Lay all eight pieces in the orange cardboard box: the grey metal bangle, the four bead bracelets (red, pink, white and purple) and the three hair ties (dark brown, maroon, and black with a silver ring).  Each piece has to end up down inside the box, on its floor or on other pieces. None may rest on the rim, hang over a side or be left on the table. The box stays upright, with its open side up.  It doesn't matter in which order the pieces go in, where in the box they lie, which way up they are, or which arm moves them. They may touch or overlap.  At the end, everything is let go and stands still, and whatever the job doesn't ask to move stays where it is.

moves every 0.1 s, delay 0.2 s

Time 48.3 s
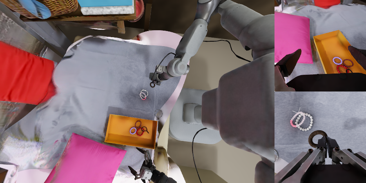C578 R527707306472596502510501599007e588614384 L493674192428559536540494591100e635630139

R470502447499487503495
R470502446499486503495
R469502446500486503495
R470502445500486503495
R469502446499486503495
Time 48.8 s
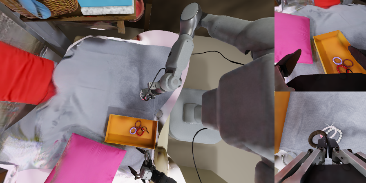C578 R512707277467594493484502599006e569623369 L493674192428559536540494591100e635630139

R469502447499487503495
R469502447500487503495
R470502446500486503495
R469503447500487503495e464486459
R469505449500488503495e465481458
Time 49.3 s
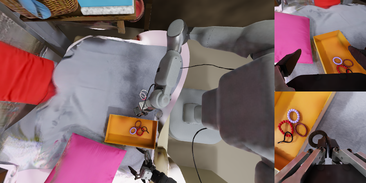C578 R497706248465592482459502591006e552626349 L493674192428559536540494591100e635630139

R467506452501487504495
R475519466501490502495
R483529479501495501495
R492535494e492495481
R500535499e493495486
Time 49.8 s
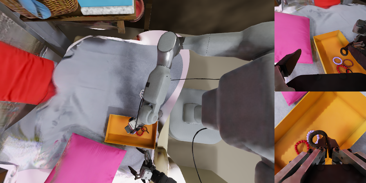C578 R484712225464590474442500581006e540622331 L493674192428559536540494591100e635630139

R499526505
R499518503
R501509499500499500521
R503505499500499499521e498497498
R502502500500500500516e498496498
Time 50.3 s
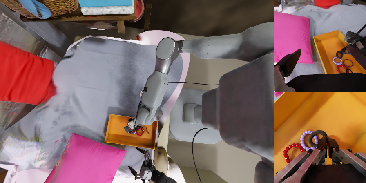C578 R484723225465590475442500581010e538621326 L493674192428559536540494591100e635630139

R500501500500500500505
hold
hold
hold
hold
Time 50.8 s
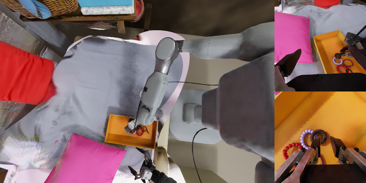C578 R484723225465590474442500581026e538620326 L493674192428559536540494591100e635630138

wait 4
R500490500
R500480500
R499458501500500501540 Le495483486
R499442502500500501540e491468515 Le493477481
R502439515498500502540e495462529 L502503500
R506444531499501503540
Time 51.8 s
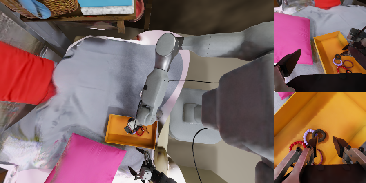C578 R485709226466591475442501582056e538615332 L493673191428559536541495591100e634627136

R512464550499503503532 Le492479485
R517476553497502504519 Le490474481
R520486561498502503507e530477559 L501502500
R521487560498502503500e535476555
R519486561499503504500 Le492481487
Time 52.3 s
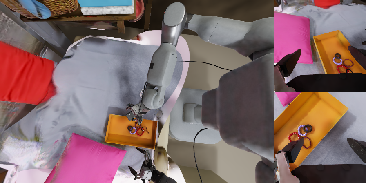C578 R490692251460588474446500584099e546601356 L493674192428559536541495591100e631621131

R520488561498503503500 Le490477485
R520487560498503503500 L501502500
R518488562498504503500 L500500499
R519488560498503503500
R518488562498503503500 Le492483490
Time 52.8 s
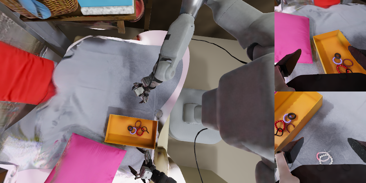C578 R498686284453584474452500587099e572592381 L493674192428559536541494591100e630616128

R518488562498503503500 Le491483490
R517488563499504503500
R517488563499505503500
R516488562498504503500
R516488563498504503500 Le494489494
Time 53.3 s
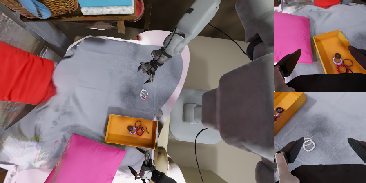C578 R506680317446580474457500590099e608585393 L493674192428559536541495591100e628613126

R515488566499505504500 Le494488494
R512490557499505503500
R509491549499504503500
R505492536500503503500 L507504507499502499495
R504495529500503501500e513490496 L515508513498504498495
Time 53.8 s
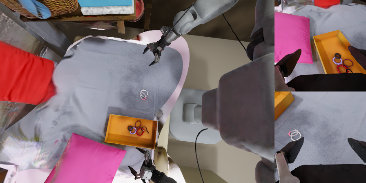C578 R514674344441576474461502592099e636582392 L493674192428559536541494591100e627610125

R501496513e503490499 L531517528495509495485
R501500507 L543524538493512493488e485478489
L549526545493513492480e477476487
L552528546493514491486
L553528547493515491480
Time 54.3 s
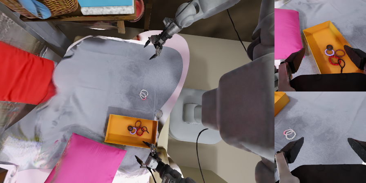C578 R515673352440576475463501593099e641580390 L508683204439569539553499585082e622606122

L551527546493514492486
L552527546493514492480
L552526546493514492486e480535508
L550524547494514492480e481544513
L550524548494514492486
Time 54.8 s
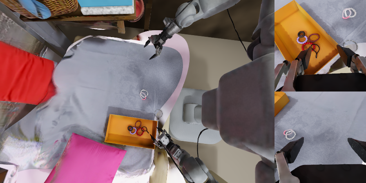C578 R515673352440576476464501593099e641580390 L534698225461583539572501569052e605608121

L543522542495512493483
L544524536493513494489e411510517
L537521525493511495490e426508519
L529517518494509496495e443506519
L513508507497505498500
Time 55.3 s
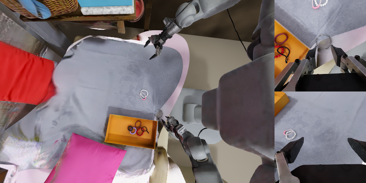C578 R515673352440576475464501593099e641580390 L553707244477590538583498555029e585620126

L502503500
L500501497
L501501497
L501501497
L502501498
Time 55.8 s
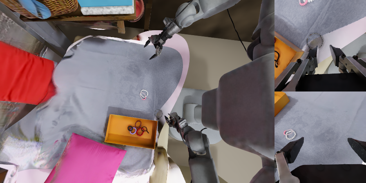C578 R515673352440576475464501593099e641580390 L556709247480591537586498551027e573622130

L502501499
hold
hold
hold
L498509503
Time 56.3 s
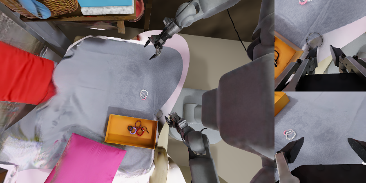C578 R515673352440576475464501593099e641580390 L556710246481591537586498551027e572623131

L496517506
L493531511
L491541515e479518521
L492540512e476515521
L491534509
L493523506
